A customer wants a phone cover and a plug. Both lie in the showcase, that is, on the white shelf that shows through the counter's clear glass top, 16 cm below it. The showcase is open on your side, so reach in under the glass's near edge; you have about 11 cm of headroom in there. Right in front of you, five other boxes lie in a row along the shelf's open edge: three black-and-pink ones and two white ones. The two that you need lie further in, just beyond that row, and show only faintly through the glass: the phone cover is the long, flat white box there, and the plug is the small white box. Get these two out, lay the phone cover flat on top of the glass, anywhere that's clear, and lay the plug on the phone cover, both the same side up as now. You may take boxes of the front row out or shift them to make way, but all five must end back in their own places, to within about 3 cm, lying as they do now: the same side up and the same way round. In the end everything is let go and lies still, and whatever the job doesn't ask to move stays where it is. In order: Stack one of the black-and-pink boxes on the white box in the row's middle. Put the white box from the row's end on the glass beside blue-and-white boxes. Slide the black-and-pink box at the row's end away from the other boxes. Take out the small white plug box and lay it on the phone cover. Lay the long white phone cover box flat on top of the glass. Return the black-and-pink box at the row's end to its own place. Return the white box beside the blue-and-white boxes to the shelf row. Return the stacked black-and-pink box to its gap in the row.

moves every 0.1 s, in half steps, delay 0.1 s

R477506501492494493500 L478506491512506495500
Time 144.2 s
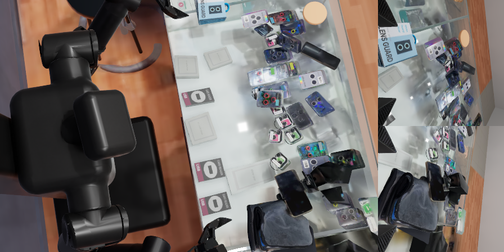C580 R539871234573558537546500411103e416859221 L503875420577560480477497403104e408865367

R454514500483488488500 L456512481522512490500
R417532496473484485500 L420528468534518486500e387482426
R394540495464480480500e327378495 L398534459548524482500e332448429
R375552495458478480484e332342481 L378552456555524486500
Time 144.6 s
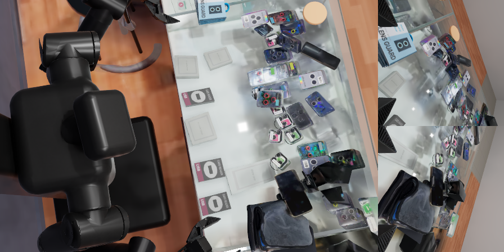C580 R530871235577552537553479418103e399850223 L495875415583554484467523408104e396862358

R365562494456476481484 L372562452559526487500
R367566503452474478487 L384566454561526488500e368400478
R372568505449474477494e439370480 L396566452564528489500e407416489
R391570513446474478500e467402472 L414570455566528492500
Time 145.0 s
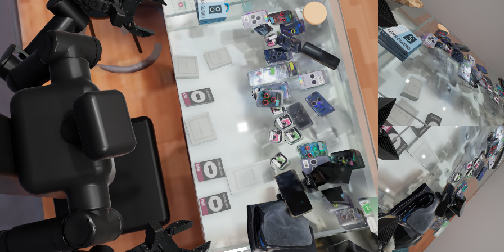C580 R508879235582547532556441442088e375824222 L475883408588547492459565436104e368848350

R405570520444472478500 L431566465564524491500
R429564525445474476500 L457558476564522489500e475472500
R444564524443476475500e494484506 L467560479565522494500e472466502
R464560528443478475500e500498500 L482562477569526495500
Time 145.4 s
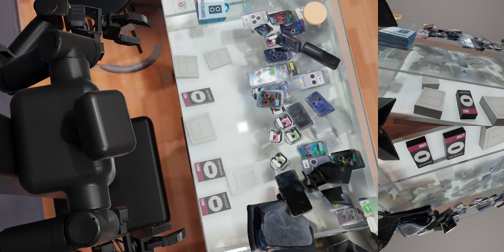C580 R492892238585544528549414486087e370813222 L464896402590543499458589482104e361840348

R472564535442478477500 L493564477571526494500
R487562540443478475500 L506564475571526494500e485480493
R499560542443480475500e513544511 L512564468571526496500e491488495
R507560551442480477500e521554507 L518562464564526498500
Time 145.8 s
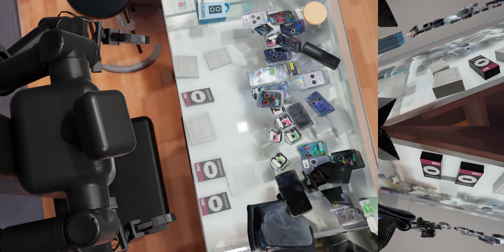C580 R487905244589540524531411535087e371817225 L463909400592538506463585537104e358837347

R508560561444480478500 L521564469560524496500
R514560568444480478500 L531562476560522496500e523530514
R517564571444482480500e544580512 L537564476560522496500e529536528
R525562578445482480500e556586508 L541564471558526498500
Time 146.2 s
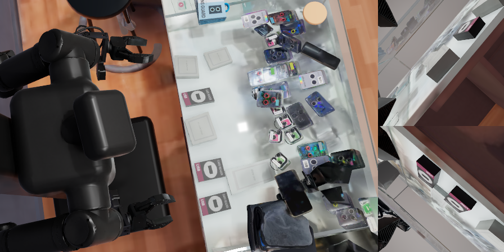C580 R488917254592535520509433574087e376829229 L468921396594534507474557578104e362841347

R531562586447480483500 L546564475556526497500
R537558588451480482500 L552560481554524494500e562556543
R540554584453482483500e579580517 L554560482554522494500e570554556
R541552582454484485500e582572512 L543550483543520497500
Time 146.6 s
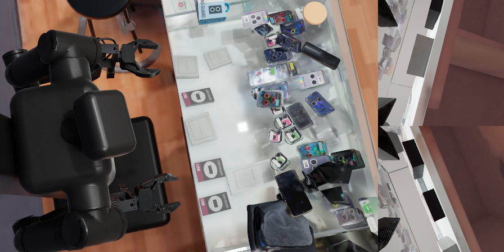C580 R493930271593531520491468594087e389845232 L475934391596529504491518598104e372851353

R543546583459484485500 L537538489530514497500
R535534568468488488500 L523518499515506499500e528514536
R529522560476484490500e611548456 L511504504e506498540
R517510539489488494500
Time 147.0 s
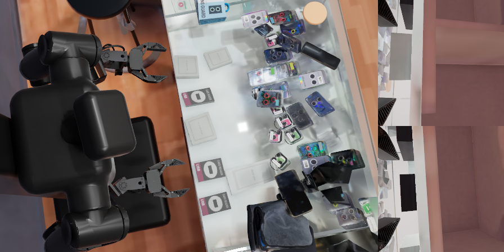C580 R500939283594529518482496598087e407857229 L481940390596528502498500600104e381857359

R508502520497494497500 L497502495
R499500502
R500500500
hold
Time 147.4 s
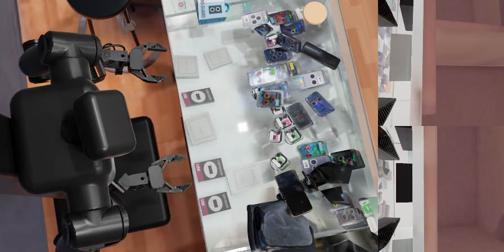C580 R501940287594528521479500598087e414860226 L481940389596528501499500600104e381856362

hold
R517506493 L517506493
R534510486 L535510484
R553508492 L553506486
R561506501e560516490 L561504492e530510537
R556502508e565516487 L559500498e530506550
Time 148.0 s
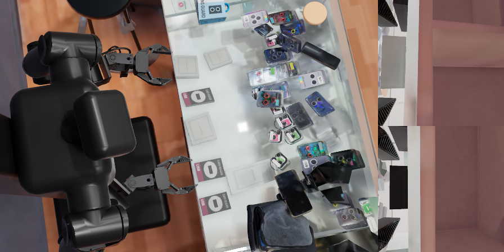C580 R508941285594529520479500598087e417861226 L488942387596528502498500600104e384858362

R551498517 L551502493
R529498509501498498468 L530500497500502500465
R510500501501500498468 L513498500501500498465
R500502500500500500475 L502500501501500498470
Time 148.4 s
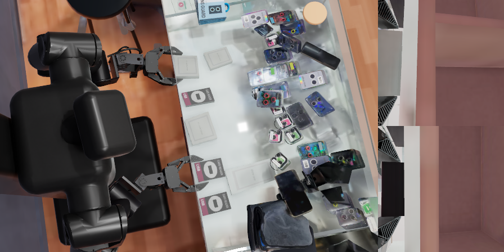C580 R515941287594527520479500598071e426863225 L496942387596528501499500600083e388859368

R499502502500500500485e508500496 L502500501500500500485
R500502500500500500485 L503500499499500502486e499498508
R500502500500498500485 L501500498500500500486
R501478498 L480488498
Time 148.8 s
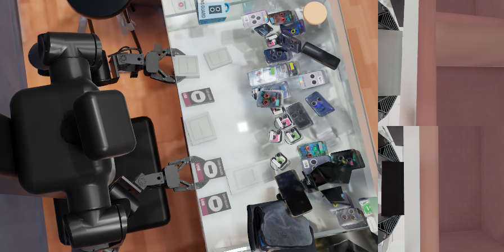C580 R515941287594527521479500598071e426863225 L496942387596528501499500600084e387858368

R501454498 L463476498
R496442518 L430460501499500504490
R491446535e515492465 L408452500500502506490e409428536
R484464568e528506503 L391448492501504511490e404408545
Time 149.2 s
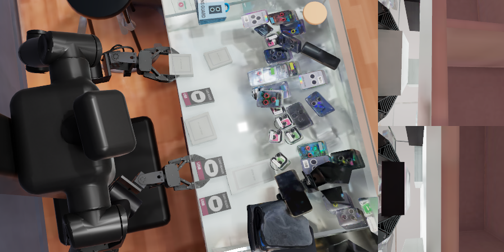C580 R515934289594528520479500598071e425862221 L488935387596528502498500600084e378852370

R483480598 L387448480500506515490
R481490618 L392440478499504516490
R480498620e529520585 L395434481499504516490
R483500612e539516582 L421412485500504513490
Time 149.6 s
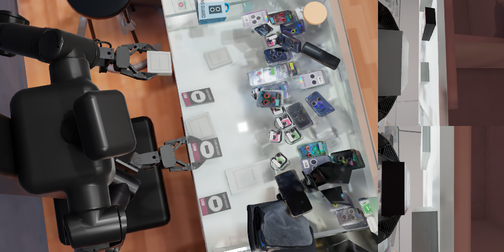C580 R510931310594528520480500598071e429864230 L466921384593536499501500600084e360829378

R486494607 L442400492501504511490e457368547
R491504573 L472388497498504506490e476372549
R495512542 L485390500
R500512515e536502520 L504408506
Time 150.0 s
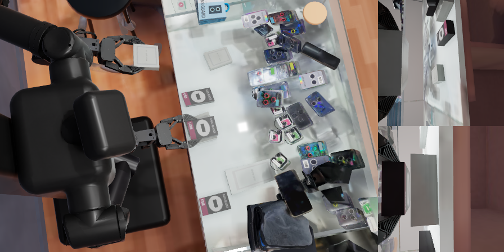C580 R508931325594527521478499598071e433866242 L460902384592540498502500600084e353809385

R500502506e541502503 L518430510500502500490
R504496506 L541464515501502496490
L558494521502502494490
L588510528501502490490
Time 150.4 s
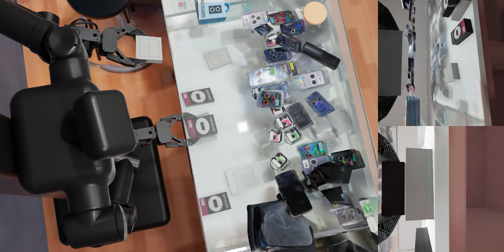C580 R508932326594527521478500598071e438866244 L465891387592539498502500600084e354800390

Re528500498 L609516533500500487490
Re534500498 L619514530500498485490
R504498506 L621510529501496484490
R501498503 L598514521500496485490
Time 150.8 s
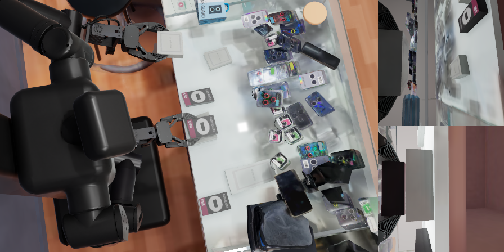C580 R508932326594528521479500598071e441866244 L484895393594533499501500600084e361815395

L577518514501496490490e549566512
L546528508e536548505
L527530502
Re515500500 L513518500
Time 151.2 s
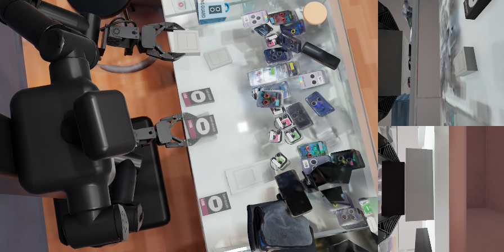C580 R508932326594527521478500598071e442866244 L496901396596528501499500600084e369827397

Re515500500 L506502500
R503498503 L504498499
hold
hold
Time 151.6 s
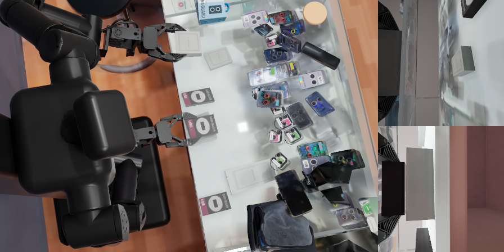C580 R508932326594527521478500598071e444866244 L497903396596528501499500600084e370830396

hold
hold
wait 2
R500498500500500500514 L500500500500502500514
R500498500500500500513 L500500500500502500513
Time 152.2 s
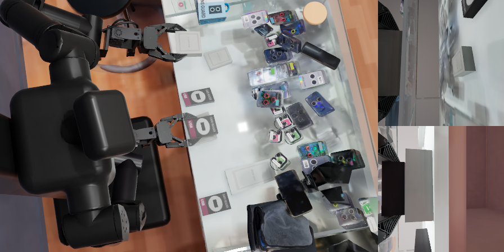C580 R508932326594527521478500598071e444866244 L497902396596528501499500600084e370830396

R500500500500500500511 L499498502500500500511
R500502500499500502505 L499498502500498500505
hold
hold
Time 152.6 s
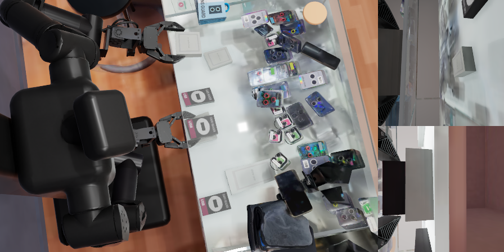C580 R508932326594528521479499598083e444866244 L498902396596528501499500600096e370830396

hold
hold
R477496493 L475496500499500497500
R453492489 L449492500500500494500
R431496478 L416498487502496494500
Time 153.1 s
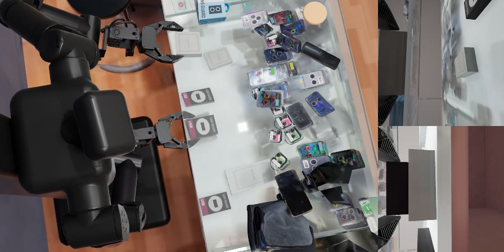C580 R506931326594527521479500598083e443866243 L495901396597525501499500600096e369829395

R426496470 L397500475499492496500
R453504445 L401514462497486501489
R480510426e511496439 L416524454499482504489
R503514400498498499500e524490426 L444552452497478503491
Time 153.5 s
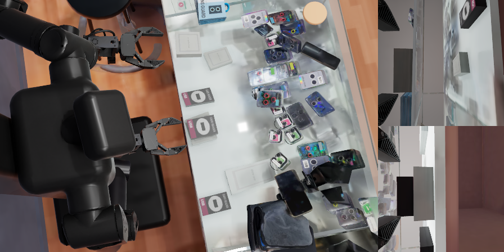C580 R495931317594528521479499598083e440866234 L477901390597522507493499600092e360826385

R515512396 L462584460496474505500
R517516388 L488606471497474503500
R517514390 L505614478497476503500e548592436
R513516389500498500500 L527604488498480499500e569594457
